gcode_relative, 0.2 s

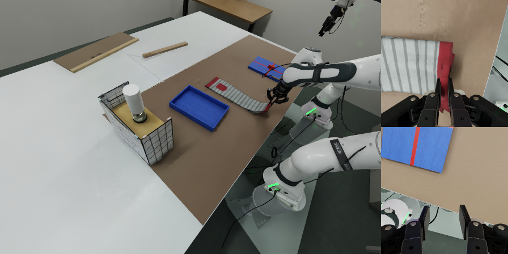R 311 -571 328, 0 0 -100, 34 -94 0, 40. L 280 95 89, 1 0 -100, -100 -6 -1, 12. Camera 264 981 717, 32 -49 -81, -74 -66 11

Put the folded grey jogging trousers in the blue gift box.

T2 G91 G1 X0.0 Y0.0 Z0.0 A0.0 B0.0 C0.0 S0.0
